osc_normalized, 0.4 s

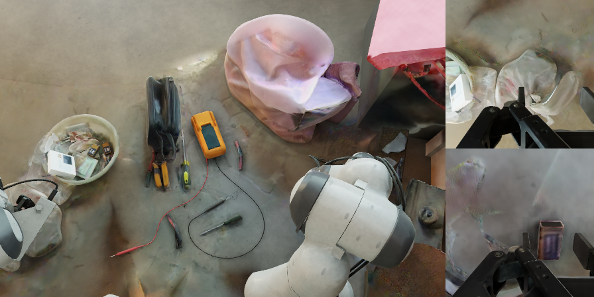R 285 -556 28, 3 -12 -99, 98 21 0, 52. L 284 382 342, 6 8 -99, -81 59 0, 63. Camera -10 -74 1315, 39 -8 -92, -20 -98 0

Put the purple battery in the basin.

[0.001, -0.004, -0.040, 0.000, 0.000, 0.000, -0.20, 0.000, 0.000, 0.000, 0.000, 0.000, 0.000, -0.42]
